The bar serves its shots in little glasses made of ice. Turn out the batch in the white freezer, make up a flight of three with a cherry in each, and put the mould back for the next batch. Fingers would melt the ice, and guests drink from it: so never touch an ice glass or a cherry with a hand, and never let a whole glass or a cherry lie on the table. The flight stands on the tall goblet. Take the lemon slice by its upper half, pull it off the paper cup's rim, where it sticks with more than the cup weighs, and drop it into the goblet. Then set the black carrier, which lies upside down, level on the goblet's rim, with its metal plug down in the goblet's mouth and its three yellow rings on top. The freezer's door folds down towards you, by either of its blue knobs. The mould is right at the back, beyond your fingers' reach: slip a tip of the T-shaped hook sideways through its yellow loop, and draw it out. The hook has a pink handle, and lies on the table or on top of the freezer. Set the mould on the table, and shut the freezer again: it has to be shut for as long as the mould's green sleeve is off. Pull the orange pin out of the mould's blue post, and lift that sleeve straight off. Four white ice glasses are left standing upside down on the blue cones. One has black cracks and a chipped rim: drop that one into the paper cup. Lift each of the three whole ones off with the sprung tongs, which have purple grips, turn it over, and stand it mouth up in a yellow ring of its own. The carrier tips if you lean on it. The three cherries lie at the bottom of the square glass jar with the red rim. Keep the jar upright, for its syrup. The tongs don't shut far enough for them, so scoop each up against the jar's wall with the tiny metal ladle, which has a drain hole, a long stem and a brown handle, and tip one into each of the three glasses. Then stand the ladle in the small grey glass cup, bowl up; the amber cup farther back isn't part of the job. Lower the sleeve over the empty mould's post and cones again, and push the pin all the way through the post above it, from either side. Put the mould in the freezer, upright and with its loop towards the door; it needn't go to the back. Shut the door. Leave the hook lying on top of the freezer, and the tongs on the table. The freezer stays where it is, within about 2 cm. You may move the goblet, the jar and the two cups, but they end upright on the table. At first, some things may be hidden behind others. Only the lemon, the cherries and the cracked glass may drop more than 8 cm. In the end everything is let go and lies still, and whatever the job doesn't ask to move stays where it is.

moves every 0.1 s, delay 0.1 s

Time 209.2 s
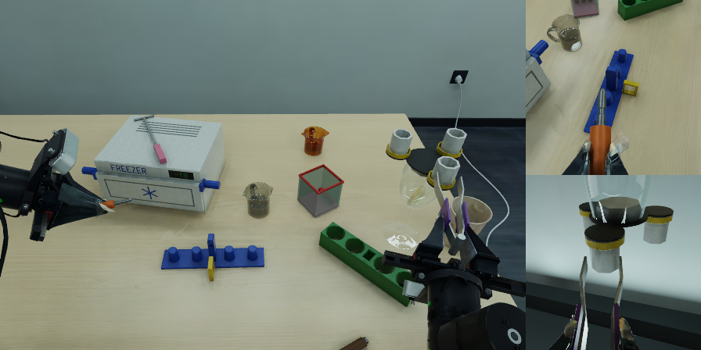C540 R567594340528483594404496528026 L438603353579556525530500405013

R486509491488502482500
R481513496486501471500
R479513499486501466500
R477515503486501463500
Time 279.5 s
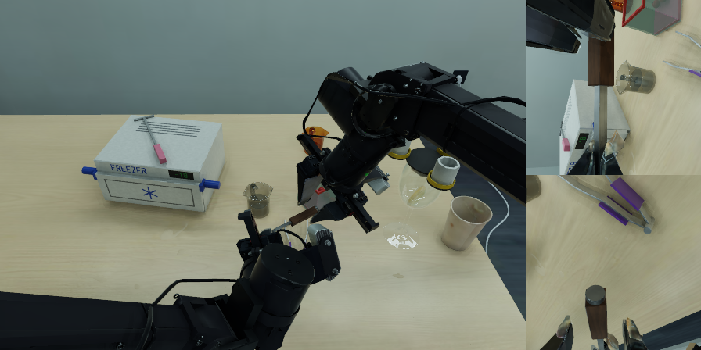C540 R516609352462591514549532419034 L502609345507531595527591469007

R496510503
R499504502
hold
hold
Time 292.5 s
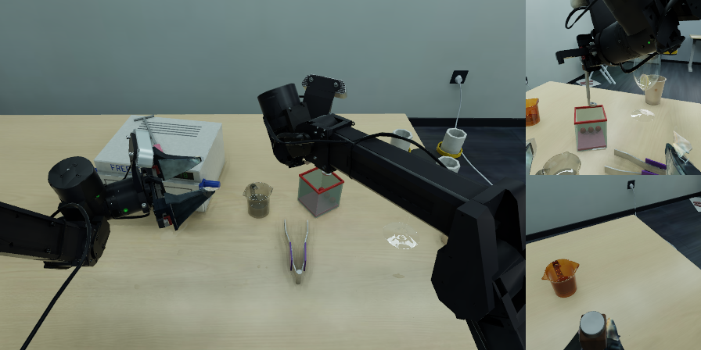C540 R534605405543536583589501454011 L476599369594493534534501406084

R499536501505490508490
R501525501505488506490
R501518500505485505490
R499509501504489503490
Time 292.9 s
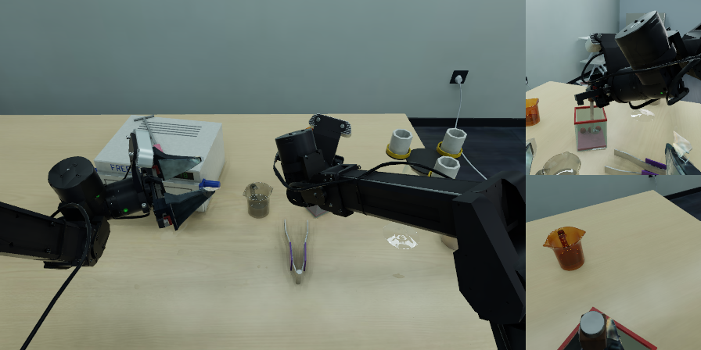C540 R535621403529537588594508465011 L476599369594493534534501406084

R497503503503493503490
R499501502502496502490
R500503501501497501490
R503502500
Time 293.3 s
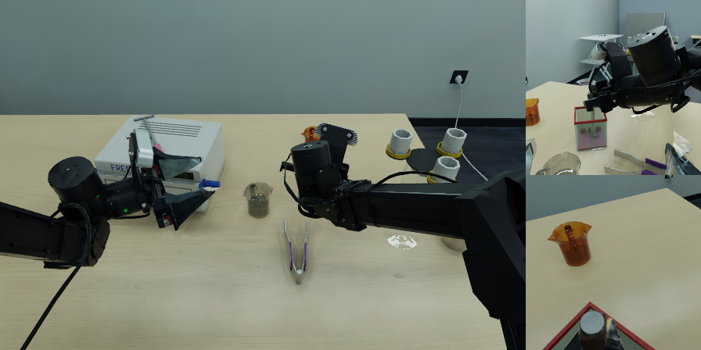C540 R536622404525535590595510469011 L476599369594493534534501406084

R506502500
R508502500
R510503500
R509503499498499499490
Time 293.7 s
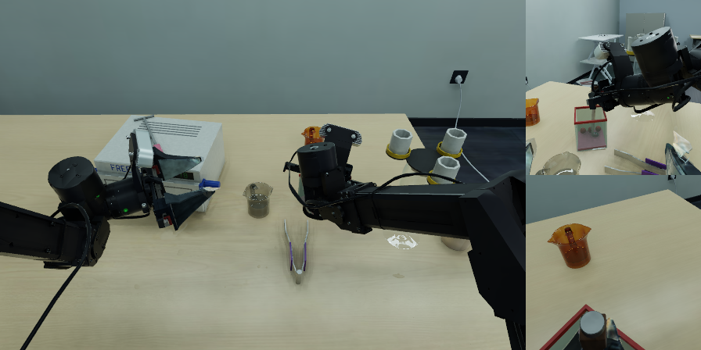C540 R538622404524534591595512470011 L476599369594493534534501406084

R508503499498499498490
R505503499498498498490
R503503499
R499500500498499498490
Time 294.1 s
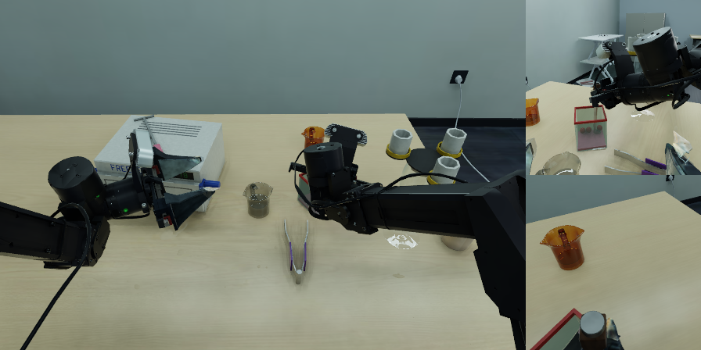C540 R540622404524534591595510471011 L476599369594493534534501406084

R496497501497499496490
R493493501497499494490
R492491502497500494490
R487487503497500493490
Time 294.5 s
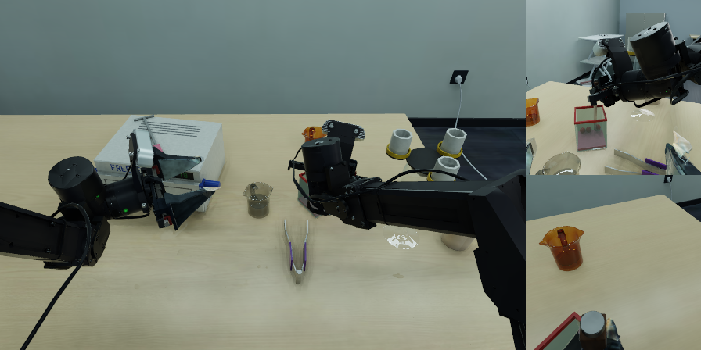C540 R539620405527535590595504470011 L476599369594493534534501406084

R484485503496500492490
R486479502497499492490
R490474501497499493490
R495463501497500495490
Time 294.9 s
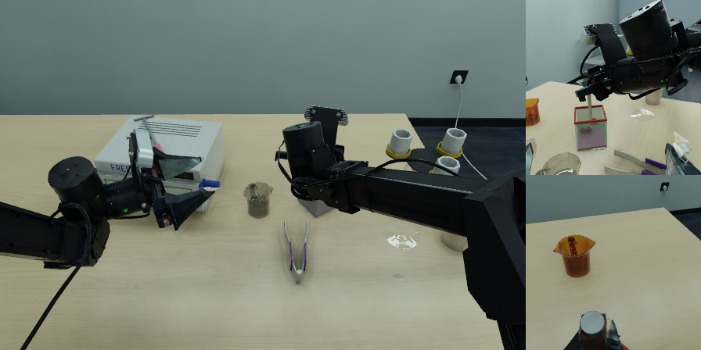C540 R533611406529534589596495471011 L476599369594493534534501406084

R499456500497500496490
R500465498498500497490
R500475497498500497490
R500485498
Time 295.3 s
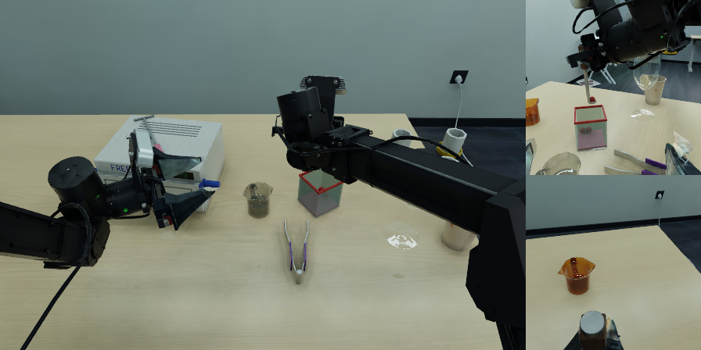C540 R533598406531535588595491470011 L476599369594493534534501406084

R500493499
hold
hold
hold
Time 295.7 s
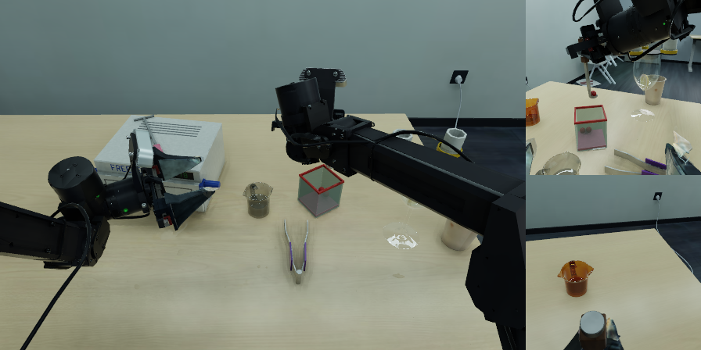C540 R533596406531535588595490470011 L476599369594493534534501406084

hold
R502490498500499501490
R504482497
R507465494501498504490
R510451492502498506490
R513444490502498506490
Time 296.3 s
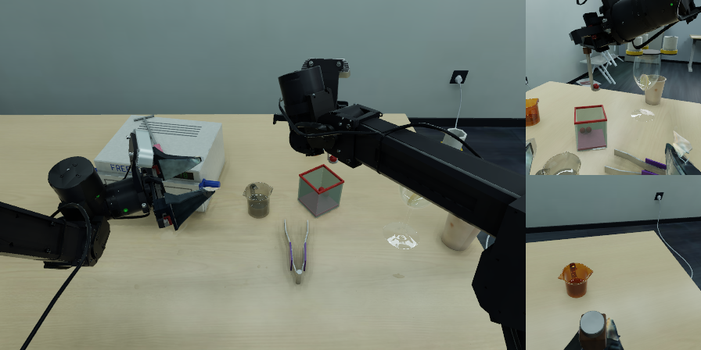C540 R534586404529536589596492472011 L476599369594493534534501406084

R516445489502498506490
R516449487501498506490
R517450485500498506490
R521452482500498506490
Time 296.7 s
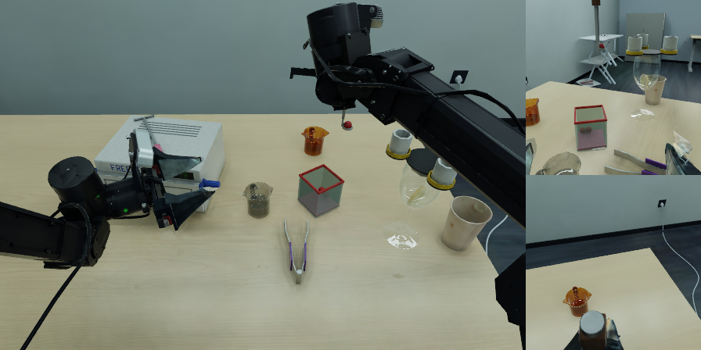C540 R540564400526534590596500473011 L476599369594493534534501406084

R524456481500498505490
R528471479500497505490
R532481476501497506490
R525498483502497506490
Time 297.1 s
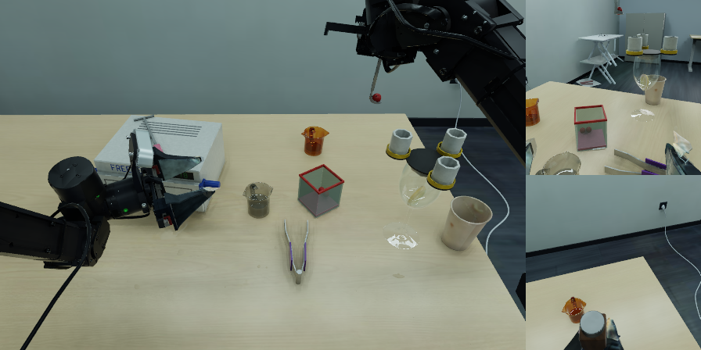C540 R552551392522536591596505474011 L476599369594493534534501406084

R517506489504497506490
R505512497504497505490
R497512502504497504490
R497507501502499502490
